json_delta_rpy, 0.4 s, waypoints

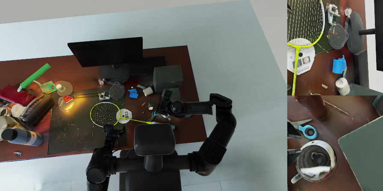R 336 -105 85, 0 0 -100, -40 -92 -1, 19. L 254 221 131, 81 -13 -57, -15 -99 2, 107. Camera 28 37 1344, 33 -1 -94, -4 -100 0

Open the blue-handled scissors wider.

{"right": {"position": {"x": -14.7, "y": 56.0, "z": -15.0}, "rotation": {"roll": 0.0, "pitch": 0.2, "yaw": 15.3}, "grip": 0.00}}
